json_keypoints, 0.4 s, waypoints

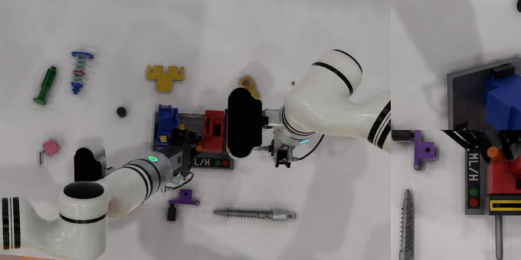R 353 -128 54, 0 1 -100, 100 0 0, 12. L 351 20 52, 46 -40 -79, 86 -1 50, 17. Camera 158 9 917, 25 1 -97, 4 -100 0
{"right": {"points": [352.6, -128.4, 173.5, 336.8, -127.7, 53.5, 368.5, -127.8, 53.6]}, "left": {"points": [296.2, 67.4, 147.4, 367.3, 19.9, 61.3, 335.6, 20.1, 42.8]}}

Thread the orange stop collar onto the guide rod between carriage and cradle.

{"right": {"points": [352.7, -126.0, 173.6, 342.8, -124.5, 53.6, 362.8, -124.6, 53.6]}, "left": {"points": [296.1, 67.8, 147.0, 361.0, 20.7, 57.0, 341.4, 20.8, 45.7]}}
